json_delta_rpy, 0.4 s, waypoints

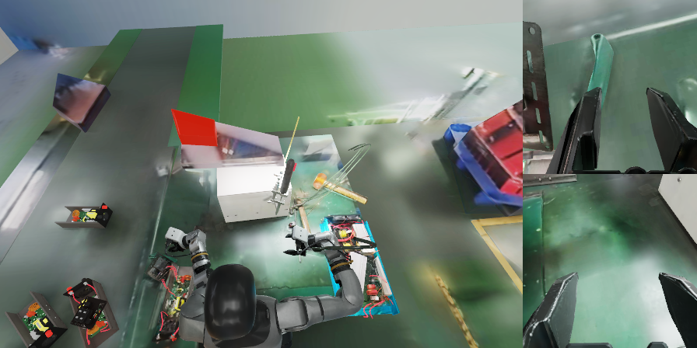R 257 -172 177, 20 78 -59, 97 -26 -1, 60. L 336 331 66, 7 82 -57, 97 -18 -15, 31. Camera -89 -60 1074, 62 -3 -78, -8 -100 -2

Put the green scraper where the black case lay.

{"right": {"position": {"x": 0.0, "y": -0.3, "z": 0.5}, "rotation": {"roll": 0.1, "pitch": -0.2, "yaw": 0.1}, "grip": 0.75}, "left": {"position": {"x": -22.9, "y": -31.0, "z": -33.1}, "rotation": {"roll": -0.6, "pitch": -4.9, "yaw": 8.6}, "grip": 0.37}}
